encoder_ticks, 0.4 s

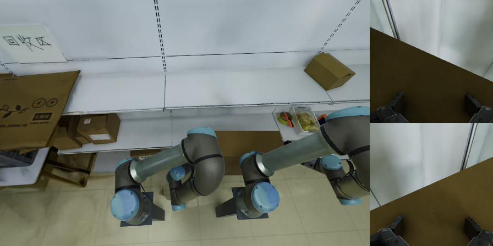R joints 0 -62 125 -96 -49 -223, 310 -562 770, 65 64 -41, -55 2 -84, 88. L joints 7 -29 141 -265 -61 53, 323 -132 769, 59 -71 -39, 54 -2 84, 88. Camera -87 43 1757, 53 -2 -85, -5 -100 -1
2049,1345,3471,951,1486,-488,88,2131,1713,3656,-970,1351,2649,88

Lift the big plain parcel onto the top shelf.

2059,1298,3467,1005,1484,-489,88,2127,1648,3687,-939,1360,2644,88
